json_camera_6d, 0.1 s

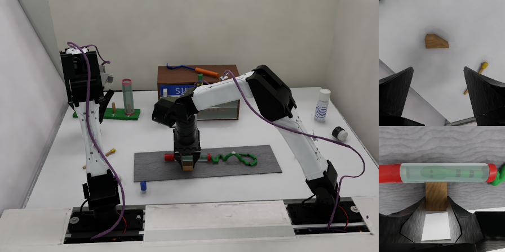R -6 121 1263, 3 61 79, 100 -3 -1, 32. L -349 -36 1385, 15 63 76, 90 24 -37, 84. Camera 822, 0 -84 -55
{"right": {"position": [-0.006, 0.121, 1.263], "rotation": [-0.021, -0.794, 0.607, 0.999, -0.032, -0.007], "gripper": 0.032}, "left": {"position": [-0.349, -0.036, 1.385], "rotation": [0.417, -0.738, 0.530, 0.896, 0.237, -0.375], "gripper": 0.084}}

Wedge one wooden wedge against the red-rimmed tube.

{"right": {"position": [-0.008, 0.122, 1.269], "rotation": [-0.016, -0.794, 0.608, 1.000, -0.019, 0.002], "gripper": 0.054}, "left": {"position": [-0.350, -0.036, 1.385], "rotation": [0.417, -0.737, 0.531, 0.897, 0.238, -0.374], "gripper": 0.084}}
